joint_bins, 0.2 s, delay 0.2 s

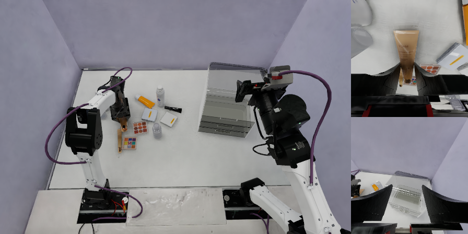R joints 19 47 68 -17 12 -3, 286 -248 439, 99 9 7, 9 -99 5, 86. L joints -6 114 83 -45 -5 -18, 392 267 32, 25 6 -97, 22 -98 -1, 39. Camera -156 15 940, 52 -2 -85, -2 -100 1

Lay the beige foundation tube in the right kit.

128 128 128 128 128 128 255 108 125 158 96 126 123 0
